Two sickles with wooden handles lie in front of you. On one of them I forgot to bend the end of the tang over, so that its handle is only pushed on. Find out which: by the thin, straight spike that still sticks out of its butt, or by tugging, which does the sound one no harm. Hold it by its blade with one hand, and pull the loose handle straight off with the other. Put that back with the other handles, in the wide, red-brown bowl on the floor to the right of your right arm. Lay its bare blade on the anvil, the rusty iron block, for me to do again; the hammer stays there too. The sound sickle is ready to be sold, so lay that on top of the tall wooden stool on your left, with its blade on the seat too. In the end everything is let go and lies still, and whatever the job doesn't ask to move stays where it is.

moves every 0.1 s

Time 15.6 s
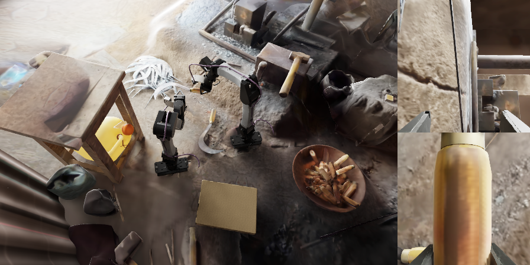C559 R508778490463593505515500599031 L472776489496506600501400506046

R498488503513500505490 L501487536504501499500
R497484505513500505490 L501488525504501499500
R497484505510500504490 L501488522504501499500
R498486505508500503490 L501488520503501499500
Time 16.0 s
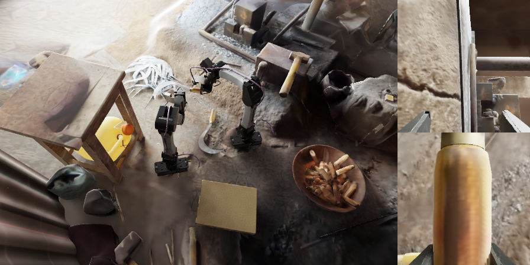C559 R507777490460591511514495599031 L472776497496505600501400505046

R499489504506500502490 L501488521503501499500
R500490503505500502490 L501489518503501499500
R500490502504500501490 L500493515
R500493501503500501490 L500495514
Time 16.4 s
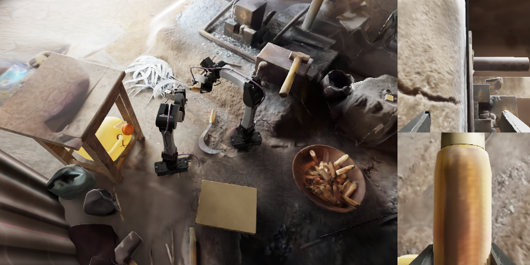C559 R507775491459590514515491599031 L472775501497503600500400503046

R500496500 L500494514
L500492514
L501493511
L500495510
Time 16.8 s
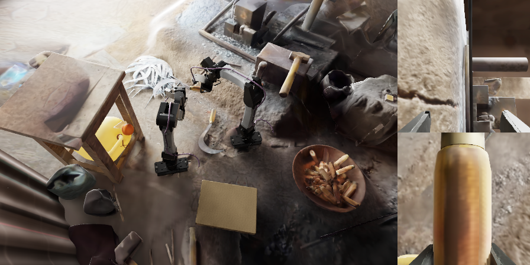C559 R507774491459590515515490598031 L472774504497502600500400502046

L500496510
L500496509500501500460
L500496507500501500460
L500495505500501500476
